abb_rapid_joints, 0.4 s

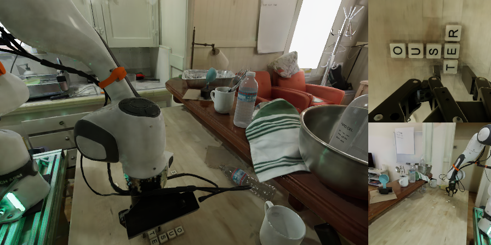R joints -29 9 -12 -146 5 156 -136, 339 -301 15, 0 0 -100, -100 0 0, 35. Camera 283 -593 477, 39 80 -46, 90 -43 3
MoveAbsJ [-28.9,9.5,-11.7,-146.3,5.1,156.4,-136.1], vmax, fine, tool0;
g_MoveTo 35.4;

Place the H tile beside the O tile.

MoveAbsJ [-28.0,6.6,-11.9,-146.7,3.3,153.8,-133.7], vmax, fine, tool0;
g_MoveTo 35.2;
